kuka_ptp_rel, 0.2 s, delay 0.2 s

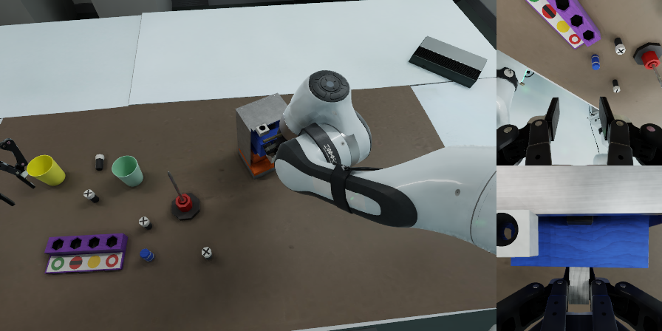R joints 44 5 -20 -120 1 143 5, 575 -138 153, 28 11 -95, 35 -94 -1, 19. L joints -24 -4 34 -103 -16 76 -36, 438 442 293, -33 -39 -86, 76 -65 0, 44. Camera 145 -5 810, 51 -5 -86, -10 -99 0

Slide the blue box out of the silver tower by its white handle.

R: PTP_REL {A1 0.00, A2 0.01, A3 0.00, A4 -0.01, A5 0.00, A6 -0.05, A7 0.01}
R: GRIP(34.3)
L: GRIP(43.4)
